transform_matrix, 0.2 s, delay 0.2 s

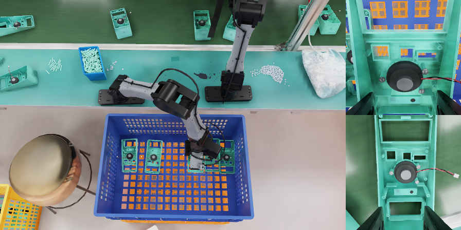R 377 -301 90, 5 -2 -100, -40 -91 0, 39. L -195 -93 -194, 3 -1 -100, 3 100 -1, 58. Camera -547 -3 1057, 40 1 -92, -2 -100 -2
right matrix: 0.914 -0.404 0.050 0.377 -0.403 -0.915 -0.023 -0.301 0.055 0.001 -0.998 0.090; gripper: 0.039
left matrix: -0.999 0.028 0.029 -0.195 0.028 1.000 -0.011 -0.093 -0.030 -0.011 -1.000 -0.194; gripper: 0.058

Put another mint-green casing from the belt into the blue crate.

right gripper: 0.038
left matrix: -0.998 0.035 0.056 -0.188 0.036 0.999 0.013 -0.084 -0.056 0.015 -0.998 -0.216; gripper: 0.070
